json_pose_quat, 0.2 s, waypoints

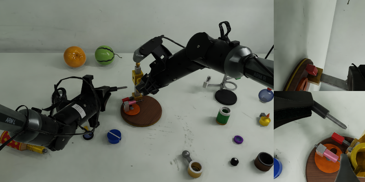R 506 -2 108, 38 54 -75, 82 -57 0, 30. L 503 108 83, 87 -41 -27, 32 5 95, 12. Camera 18 28 527, 74 -2 -67, -1 -100 1
{"right": {"position": [0.506, -0.002, 0.108], "rotation": [0.162, -0.831, -0.432, -0.312], "gripper": 0.030}, "left": {"position": [0.503, 0.108, 0.083], "rotation": [0.539, 0.630, 0.487, 0.276], "gripper": 0.012}}

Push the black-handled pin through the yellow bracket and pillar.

{"right": {"position": [0.505, -0.002, 0.108], "rotation": [0.163, -0.831, -0.432, -0.311], "gripper": 0.000}, "left": {"position": [0.509, 0.099, 0.105], "rotation": [0.569, 0.611, 0.468, 0.290], "gripper": 0.000}}
